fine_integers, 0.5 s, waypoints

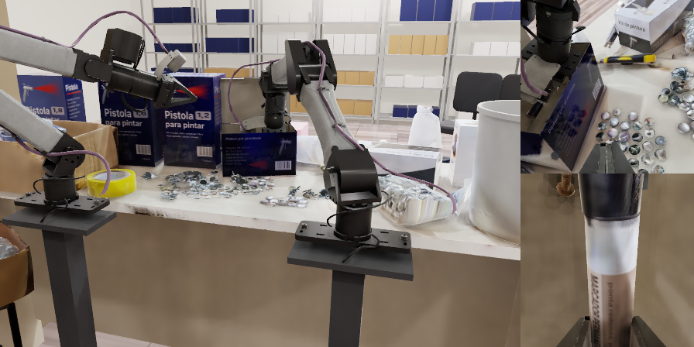R 527 -23 67, 42 17 -89, 84 30 45, 18. L 235 103 247, 62 -72 -32, -79 -59 -19, 0. Camera -741 -349 392, 92 26 -30, 27 -96 0
52733,-2348,6691,16343,23147,5636,1794,23531,10324,24728,19640,-11643,15555,0

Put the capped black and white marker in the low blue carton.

53740,-1914,3812,16283,23249,5730,1246,23546,10340,24729,19646,-11637,15559,0
